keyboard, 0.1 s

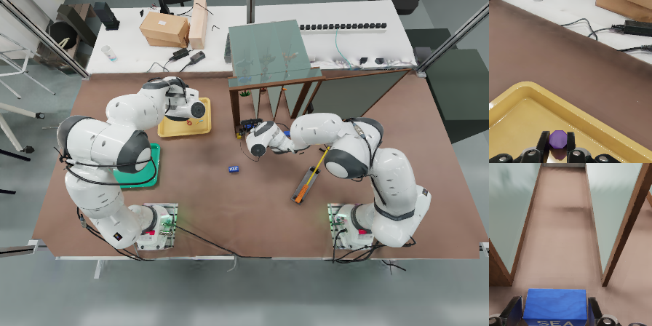R 17 1030 581, -10 68 73, 99 0 14, 64. L -385 926 685, -50 64 58, 75 -2 66, 17. Camera 1051, -1 95 32, 100 2 0

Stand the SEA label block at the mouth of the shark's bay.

R> a1 f1 z16 L> x17
